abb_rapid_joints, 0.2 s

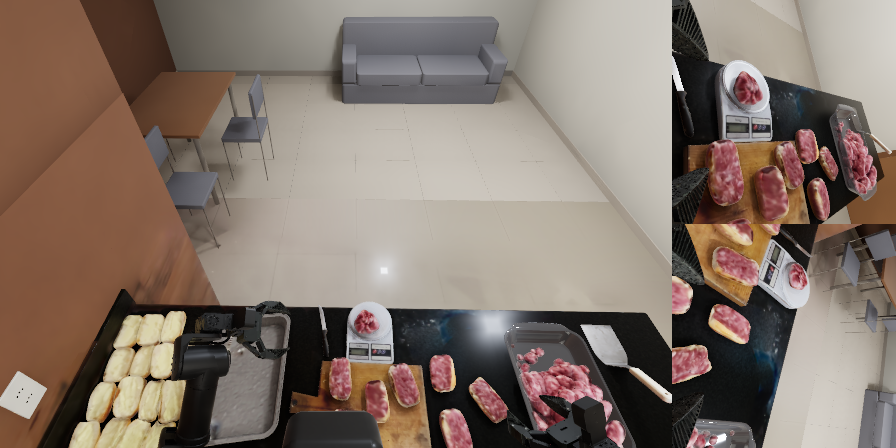R joints 23 -24 -71 -151 5 74 96, 265 -449 272, 75 30 -59, 37 -93 -1, 95. L joints -18 24 3 -122 -13 29 -95, 449 123 241, 22 -82 -53, -95 -6 -31, 95. Camera -43 -23 1188, 70 3 -71, 3 -100 -1
T_ROB_R: MoveAbsJ [23.5,-23.7,-70.8,-150.5,4.8,73.7,95.6], vmax, fine, tool0;
T_ROB_R: g_MoveTo 94.6;
T_ROB_L: MoveAbsJ [-18.5,23.7,3.2,-121.9,-13.2,29.0,-94.7], vmax, fine, tool0;
T_ROB_L: g_MoveTo 94.6;

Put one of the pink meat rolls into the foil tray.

T_ROB_L: MoveAbsJ [-27.3,22.8,-10.6,-116.3,-15.4,20.7,-94.6], vmax, fine, tool0;
